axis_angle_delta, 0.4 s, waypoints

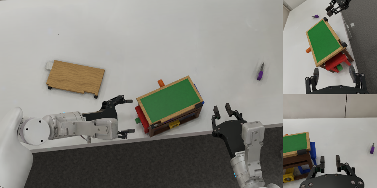R 525 -163 88, 98 11 -17, 11 -99 -1, 25. L 534 85 103, 21 -84 -50, -90 3 -43, 68. Camera 193 89 1060, 38 -5 -92, -12 -99 0

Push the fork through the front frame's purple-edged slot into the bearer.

right position: 7.1 -11.1 -5.4; rotation: 0.02 0.25 -0.97 28.7; gripper: 2.4
left position: 0.0 0.0 0.0; gripper: 6.9
